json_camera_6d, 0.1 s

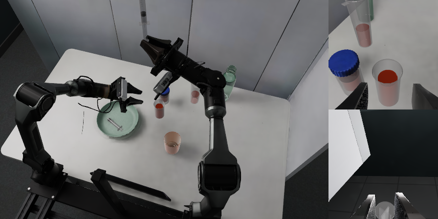R -49 -191 783, -84 -54 4, -46 66 -59, 17. L -106 -53 1148, 89 14 44, 13 84 -52, 37. Camera 1119, 0 -52 -85
{"right": {"position": [-0.049, -0.191, 0.783], "rotation": [-0.292, 0.516, 0.805, -0.460, 0.662, -0.591], "gripper": 0.017}, "left": {"position": [-0.106, -0.053, 1.148], "rotation": [0.442, -0.521, -0.730, 0.128, 0.843, -0.523], "gripper": 0.037}}

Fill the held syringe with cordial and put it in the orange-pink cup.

{"right": {"position": [-0.048, -0.194, 0.777], "rotation": [-0.275, 0.480, 0.833, -0.477, 0.684, -0.551], "gripper": 0.000}, "left": {"position": [-0.106, -0.053, 1.148], "rotation": [0.443, -0.519, -0.731, 0.128, 0.844, -0.521], "gripper": 0.038}}
